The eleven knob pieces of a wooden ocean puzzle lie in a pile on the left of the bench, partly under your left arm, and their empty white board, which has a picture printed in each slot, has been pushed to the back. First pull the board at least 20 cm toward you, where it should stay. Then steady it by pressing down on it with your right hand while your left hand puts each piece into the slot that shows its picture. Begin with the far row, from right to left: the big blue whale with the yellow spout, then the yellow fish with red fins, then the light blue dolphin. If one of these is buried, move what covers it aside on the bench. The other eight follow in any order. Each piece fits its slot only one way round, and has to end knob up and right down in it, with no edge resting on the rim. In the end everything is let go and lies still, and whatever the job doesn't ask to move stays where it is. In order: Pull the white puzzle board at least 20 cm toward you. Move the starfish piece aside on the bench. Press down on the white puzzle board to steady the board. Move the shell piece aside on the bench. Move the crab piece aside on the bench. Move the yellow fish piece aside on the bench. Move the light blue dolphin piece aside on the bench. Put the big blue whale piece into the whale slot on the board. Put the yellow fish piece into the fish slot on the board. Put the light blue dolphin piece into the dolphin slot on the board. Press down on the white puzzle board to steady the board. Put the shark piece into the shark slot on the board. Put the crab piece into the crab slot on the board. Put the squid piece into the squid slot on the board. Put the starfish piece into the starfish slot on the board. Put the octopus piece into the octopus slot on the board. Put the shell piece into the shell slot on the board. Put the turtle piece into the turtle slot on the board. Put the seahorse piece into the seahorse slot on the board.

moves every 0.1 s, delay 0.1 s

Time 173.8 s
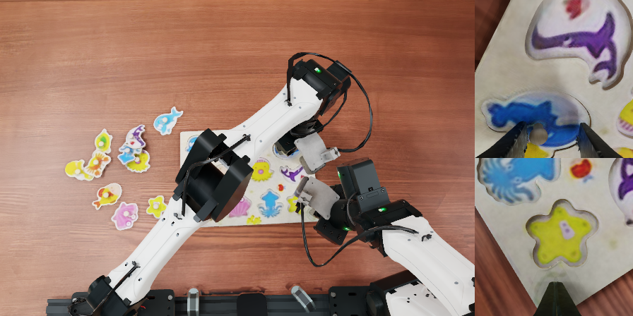C571 R538716295461590521550501586000 L526716332489599493419487443035

R509512489496501495500 L485436505515490487500
R510513488496501494500 L470441500513488490500
R509513488496500494500 L461452500511486492500
R510513488495501494500 L456465501509486495500
R510514488495501494500 L470471503507490496500
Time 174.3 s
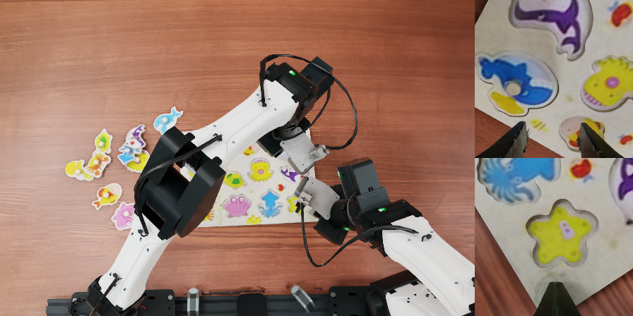C571 R538716295461590521550501586000 L517707330498600501426500433036

R510513488496501494500 L472471504508491496500
R509512488496501495500 L470471504510491495500
R510513488496501494500 L461470502510489496500
R510514488495501494500 L473468506510492496500
R510514488495501494500 L472470507510492496500
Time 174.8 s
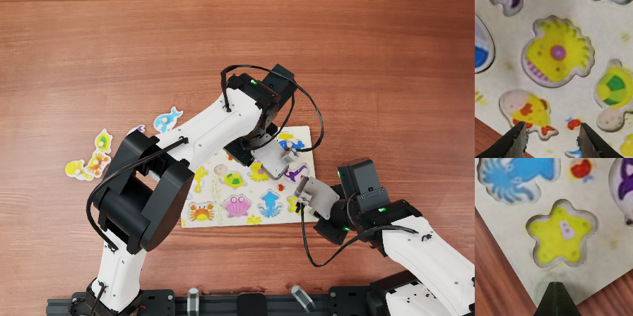C571 R538716295461590521550501586000 L502707326498600501435500424036

R510513488495501494500 L468474505511491496500
R509513488496501494500 L458475502510489497500
R509513488496501495500 L471472506510491498500
R510513488496501494500 L472473507511492498500
R510514488495501494500 L467476505511491498500
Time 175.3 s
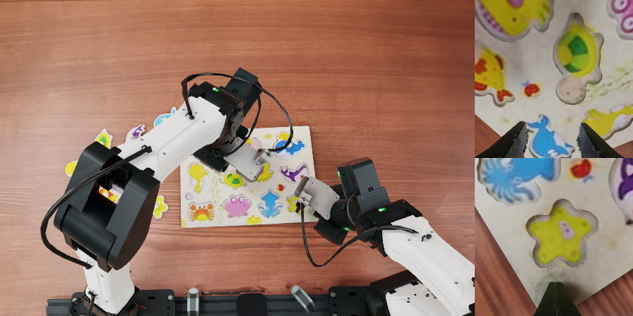C571 R538716295461590521550501586000 L490707323499600504445503417036

R510514488495501494500 L456477503510489499500
R510513488496501494500 L469476507511492499500
R509512488496501495500 L470477507511492499500
R510513488496501494500 L466479505511491499500
R510514488495501494500 L460479504510489499500
